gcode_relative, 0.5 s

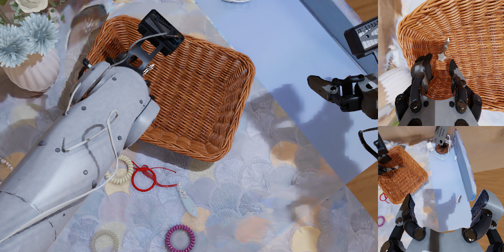R 463 -240 209, 82 12 -55, 14 -99 0, 121. L 598 60 59, 49 -15 -86, -77 -53 -35, 34. Camera 234 76 916, 28 -9 -96, -31 -95 0

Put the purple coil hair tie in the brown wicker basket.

T2 G91 G1 X0.1 Y-1.1 Z23.8 A-0.1 B-0.2 C-0.1 S34.9
